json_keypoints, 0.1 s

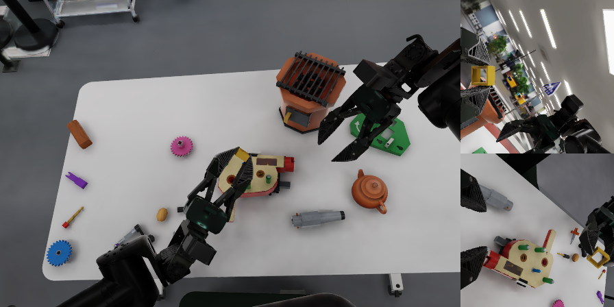R 484 -148 149, -41 60 -69, 87 47 -10, 47. L 448 39 215, 82 -53 22, -38 -79 -49, 26. Camera 155 -3 854, 42 9 -90, 3 -100 -9
{"right": {"points": [532.9, -219.9, 231.7, 454.9, -163.8, 152.5, 513.7, -131.9, 145.6]}, "left": {"points": [349.5, 102.1, 188.9, 439.3, 20.6, 203.9, 456.5, 56.6, 226.4]}}

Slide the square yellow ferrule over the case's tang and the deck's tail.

{"right": {"points": [532.1, -221.3, 227.5, 451.7, -156.0, 158.0, 512.5, -127.1, 148.1]}, "left": {"points": [375.6, 98.9, 209.4, 463.2, 20.3, 234.8, 470.9, 35.1, 245.9]}}
